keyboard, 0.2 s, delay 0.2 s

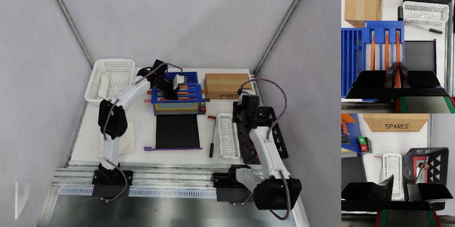R 338 783 445, 14 71 69, 99 -12 -8, 25. L 30 785 566, 77 63 1, 2 -1 -100, 7. Camera 960, 0 86 51, 100 0 0

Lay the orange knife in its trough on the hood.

R> x1 L> d1 r2 w1 z12
